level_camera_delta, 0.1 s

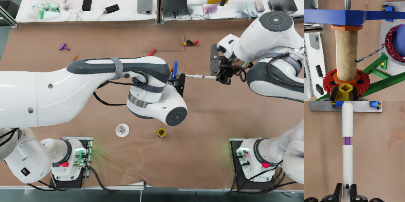R 303 640 339, 0 100 8, 9 -8 99, 14. L -9 641 358, -18 64 75, -4 76 -65, 18. Camera 930, -3 94 33, 100 3 0

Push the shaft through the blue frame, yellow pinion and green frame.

R491499500497500500486 L505505503498501500482
